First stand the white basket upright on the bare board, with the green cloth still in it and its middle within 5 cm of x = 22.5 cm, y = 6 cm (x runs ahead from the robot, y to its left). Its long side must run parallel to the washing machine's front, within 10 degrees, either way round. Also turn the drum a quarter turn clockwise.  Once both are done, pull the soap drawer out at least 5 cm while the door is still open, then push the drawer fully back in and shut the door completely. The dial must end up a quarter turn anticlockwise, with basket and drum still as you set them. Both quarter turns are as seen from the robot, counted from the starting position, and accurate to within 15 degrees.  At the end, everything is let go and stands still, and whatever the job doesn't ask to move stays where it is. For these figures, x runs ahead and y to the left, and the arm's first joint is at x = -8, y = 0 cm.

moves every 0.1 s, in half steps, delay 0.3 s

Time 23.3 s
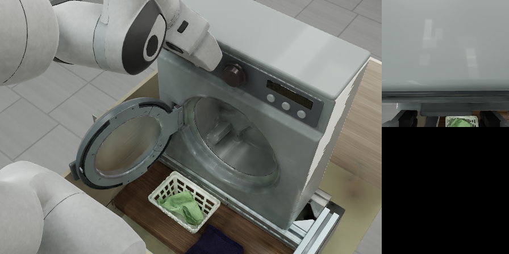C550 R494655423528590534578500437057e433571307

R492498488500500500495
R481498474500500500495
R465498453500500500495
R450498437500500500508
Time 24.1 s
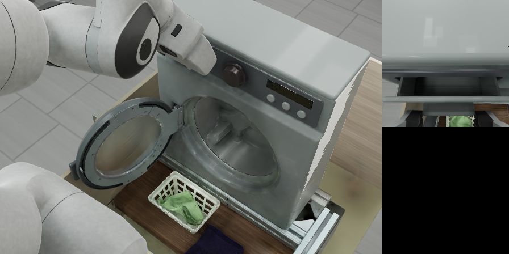C550 R490655418527591533578500437049e430573301

R485498481
R492498488
R495498491
R496498493
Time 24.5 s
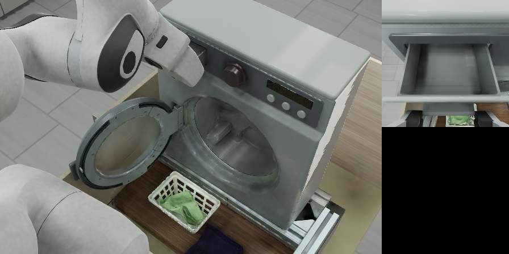C550 R486655413527590533578500437049e427578293

R496498493
R497498494
R499498496
hold
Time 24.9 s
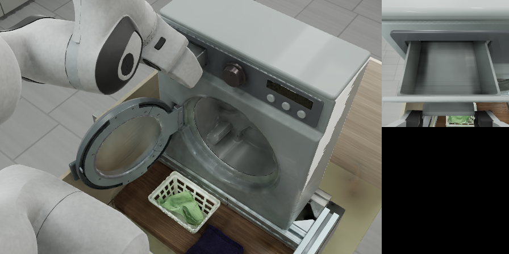C550 R485655413527590533578500437049e427578292

hold
hold
hold
R503498503
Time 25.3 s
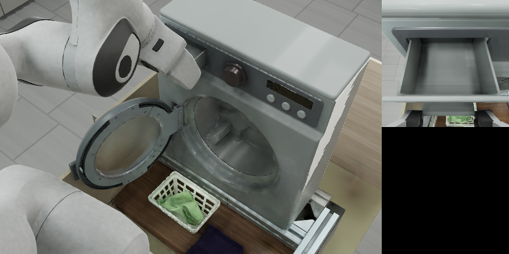C550 R485655412527590534578500437049e426579291

R503498503
hold
R503498503
hold
R514500515
R523500528
R534500542
R546500558
R550500563
R551500564
R546500556
R541500550
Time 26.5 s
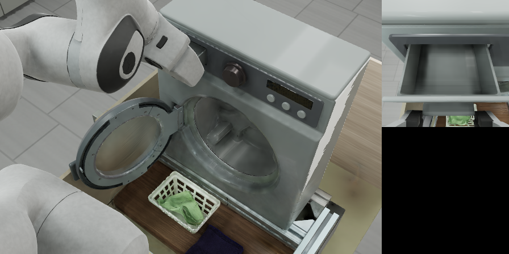C550 R487655415527590534578500437049e427577294

R532500541
R528500534
R523500528
R519500523
